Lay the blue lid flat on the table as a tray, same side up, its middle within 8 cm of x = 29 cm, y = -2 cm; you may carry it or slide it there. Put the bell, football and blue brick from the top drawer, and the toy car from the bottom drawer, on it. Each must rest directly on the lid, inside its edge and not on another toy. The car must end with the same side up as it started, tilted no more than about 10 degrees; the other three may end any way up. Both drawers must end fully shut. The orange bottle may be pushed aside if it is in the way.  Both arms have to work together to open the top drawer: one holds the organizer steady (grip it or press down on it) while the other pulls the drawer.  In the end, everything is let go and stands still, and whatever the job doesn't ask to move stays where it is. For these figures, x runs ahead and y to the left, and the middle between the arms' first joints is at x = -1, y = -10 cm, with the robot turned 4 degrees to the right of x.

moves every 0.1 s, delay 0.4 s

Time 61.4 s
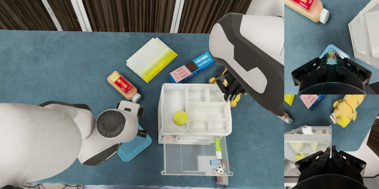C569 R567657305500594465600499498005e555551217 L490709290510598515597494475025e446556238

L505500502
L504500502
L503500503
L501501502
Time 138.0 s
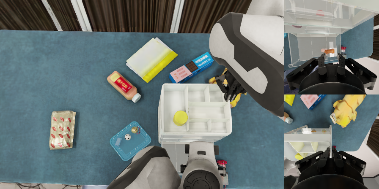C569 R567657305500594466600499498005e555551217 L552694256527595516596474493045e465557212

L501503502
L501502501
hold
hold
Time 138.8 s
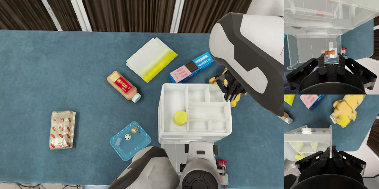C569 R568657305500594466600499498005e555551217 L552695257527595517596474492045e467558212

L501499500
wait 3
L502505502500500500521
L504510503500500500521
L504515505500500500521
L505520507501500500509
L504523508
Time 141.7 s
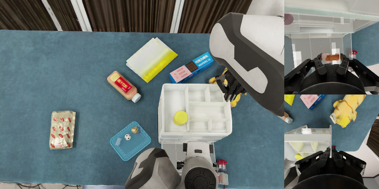C569 R568657305500594466600499498005e555551217 L550709260520596519598481492066e478565213

L504487497499498504500
L506487496499499503500
L506490497500499503500
L503493498500499503500
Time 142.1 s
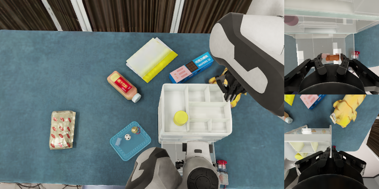C569 R568657305500594466600499498005e555551217 L549709260517597519598484493066e478565211

L500498498500498504500
L499501498500498504500
L497504499501499504500
L496507499501499503500
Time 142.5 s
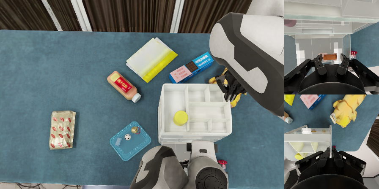C569 R568657305500594466600499498005e555551217 L551708260515597519599486494066e478565209

L496507500501499503500
L497505500
L498503500
hold
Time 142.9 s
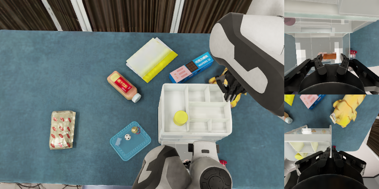C569 R568657305500594465600499498005e555551217 L551708259513598518599488494066e478565209

hold
hold
hold
hold
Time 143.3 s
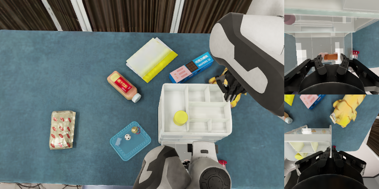C569 R568657305500594465600499498005e555551217 L551709259512598518599489494066e479566209

hold
hold
hold
hold
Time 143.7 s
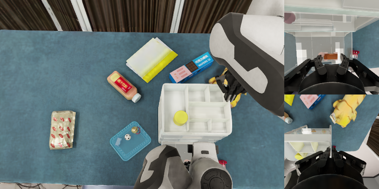C569 R568657305500594465600499498005e555551217 L551709259511598518599490495066e479566209

hold
hold
L500500500500500500460
L500500500500500500460
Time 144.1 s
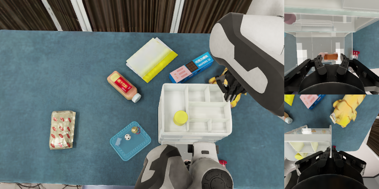C569 R568657305500594465600499498005e555551217 L550709259510598519599490495066e479566208

L500500500500500500460
L500500500500500500460
L500500499500500500460
L500500499500500500460
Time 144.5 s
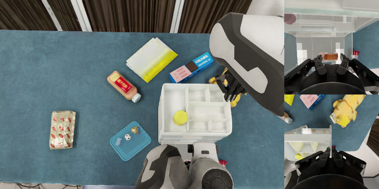C569 R568657305500594465600499498005e555551217 L550709259510598519599490495059e479566208

hold
hold
hold
hold
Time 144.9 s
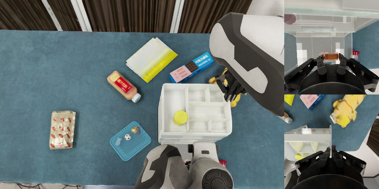C569 R568657305500594465600499498005e555551217 L551709259510598519599490495053e479566208

L493487495
L486474490
L485460488
L483449484
L488446478495499498490
L493447474493499498490
L480458478491496498490
L465468485491493499490
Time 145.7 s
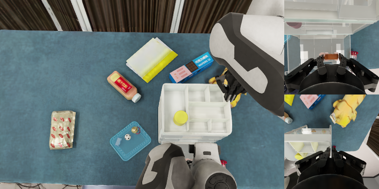C569 R568657305500594465600499498005e555551217 L550704260509597523600492495053e476564206

L450479491491490500490
L442487493491489500490
L441490491491489499490
L455492487492492498490
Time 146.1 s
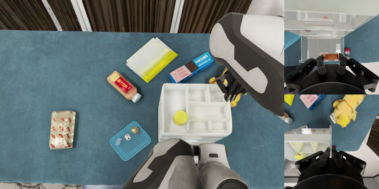C569 R568657305500594465600499498005e555551217 L549691257508597522600492498053e464556206

L457494487492492497490
L456496490493492497490
L451497494494490498490
L459497493494492498490
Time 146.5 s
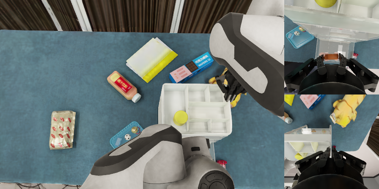C569 R568657305500594465600499498005e555551217 L535687261502598522599495510053e451552214

L460499493494492497490
L460500494495491497490
L456503496496490498490e458500503
L463502494496492498490e464499499
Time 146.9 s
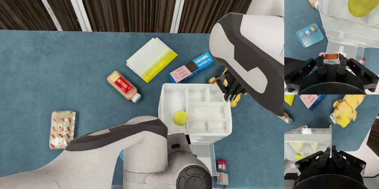C569 R568657305500594465600499498005e555551217 L522688263499598521598497521053e440550221

L464505498496491498490
L464507503497490498490
L464509506498489498490
L470507504498491497490
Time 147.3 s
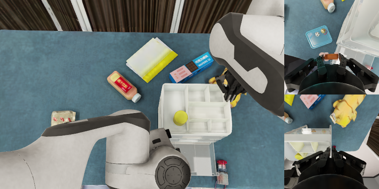C569 R568657305500594465600499498005e555551217 L510689266496598519595498531053e432550224

L478510505498492497490
L485511505497493496490e508499496
L490512506498493497490e516500496
L492514506498494498490
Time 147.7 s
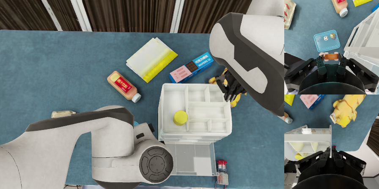C569 R568657305500594465600499498005e555551217 L499693270491598519591501542053e430550223

L494515504498496499490
L496514502498497499490
L498512502498498499490
L499510503498498499490
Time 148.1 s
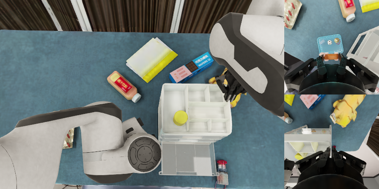C569 R568657305500594465600499498005e555551217 L493694274490598517587500550053e430550223

L499509505498498498490
L499508506499498498490
L499507506
L500505504
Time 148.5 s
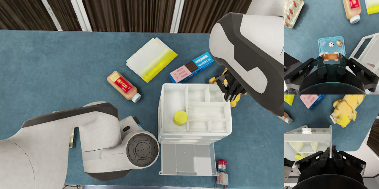C569 R568657305500594465600499498005e555551217 L491698276488598517584501554053e435550223

L502503501
L503502500
L504502499498501498490
L504502499498501498490
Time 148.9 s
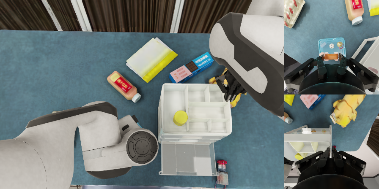C569 R568657305500594465600499498005e555551217 L490699278488598517583501556053e438550223

L502502499
L501502499
L501501498
L501501498
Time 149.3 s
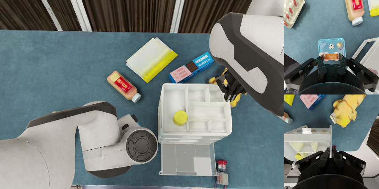C569 R568657305500594465600499498005e555551217 L490700278488598516582501557053e439550223

L500500498
hold
hold
hold
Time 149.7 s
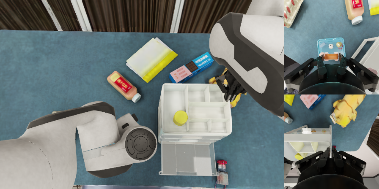C569 R568657305500594465600499498005e555551217 L490700278489598515583500556053e440551223

L497507503
L496512506
L494514507
L494517506
L495517505
L497515503
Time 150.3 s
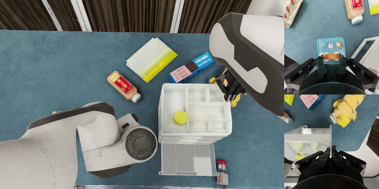C569 R568657305500594465600499498005e555551217 L491700278490598515583500556053e441551223

L498512502
L500510499
L501508497
L503507496
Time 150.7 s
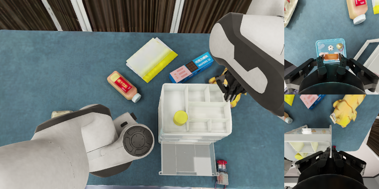C569 R568657305500594465600499498005e555551217 L489705280490598515583500556053e447552223

L503506496
L502504497
L501502498
hold
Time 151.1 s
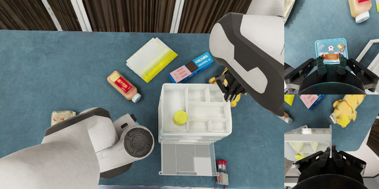C569 R568657305500594465600499498005e555551217 L489708280489598515583501556053e453553223

hold
hold
L500500500500499499514
L500500500500499499513
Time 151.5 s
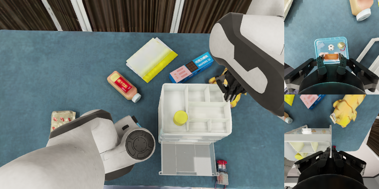C569 R568657305500594465600499498005e555551217 L489709279489598515583501555053e455554223

L500500499500500500513
L499500499500500500508
hold
hold
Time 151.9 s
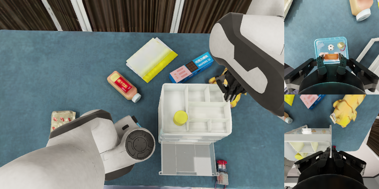C569 R568657305500594465600499498005e555551217 L490709279489598515583500556055e455554223

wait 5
L501494496
L502487493
L502477493
L502467493
L502455489498501498500
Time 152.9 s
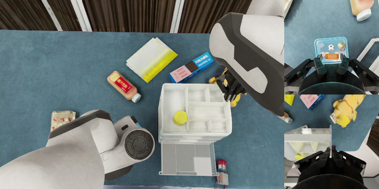C569 R568657305500594465600499498005e555551217 L489709279489598515583500556065e454554223

L501445487497503496500
L509447478495507495500
L517452468494510494500
L520462463494513495500e431501493
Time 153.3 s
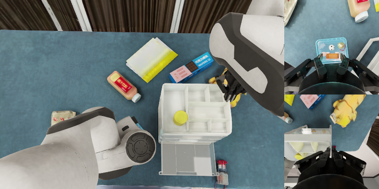C569 R568657305500594465600499498005e555551217 L489706278487598517584501554065e449553223

L524472458494515496500e456502494
L528479458494516498500
L529484460494516499500
L520488471495512500500
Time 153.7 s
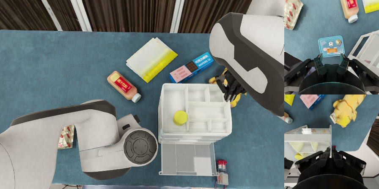C569 R568657305500594465600499498005e555551217 L492693274491599515587500549065e428550223

L524492473495512501500
L529494475495512501500
L537496475495514501500
L530498483496511501500
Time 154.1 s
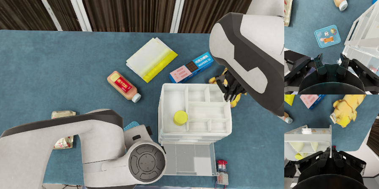C569 R568657305500594465600499498005e555551217 L501688263497599511594499534065e421550222

L532502484497512502500
L534505485497513502500
L536507484497514502500
L533510487498514502500
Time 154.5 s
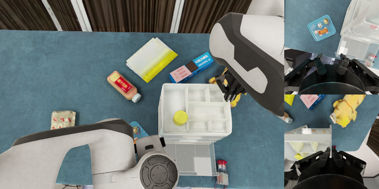C569 R568657305500594465600499498005e555551217 L509687253500600506598499522065e423550223

L528514492498513501500
L521523498501509501500
L517532503503505501500
L516538500505503502500
